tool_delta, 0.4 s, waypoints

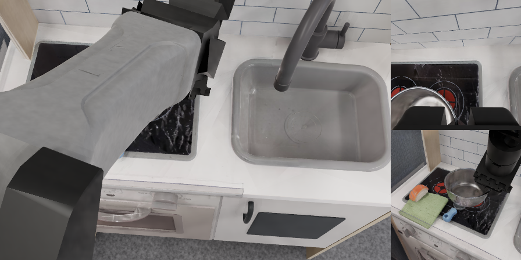R -36 539 301, -13 84 52, 98 18 -5, 4. Camera 675, 0 91 40, 100 0 0

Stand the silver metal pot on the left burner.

R523427517498505502496
